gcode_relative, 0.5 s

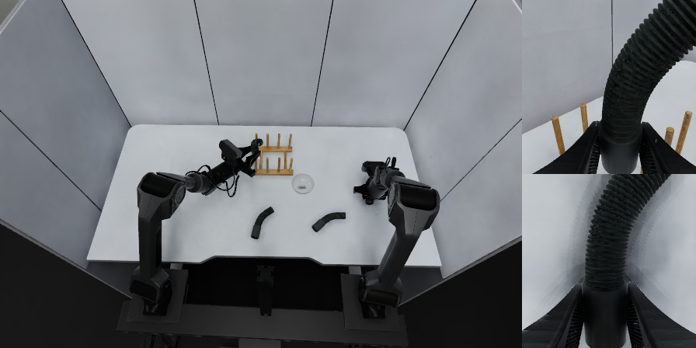R 368 -376 17, 20 -1 -98, -3 -100 0, 28. L 469 43 153, 70 -70 -13, -70 -71 -1, 28. Camera -196 -11 1059, 53 3 -85, 2 -100 -2

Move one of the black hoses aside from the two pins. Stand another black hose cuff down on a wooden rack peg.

T1 G91 G1 X0.3 Y0.0 Z0.6 A-0.1 B-0.1 C-0.3 S46.5
T2 G91 G1 X0.0 Y0.2 Z-5.4 A0.1 B0.2 C0.0 S16.8
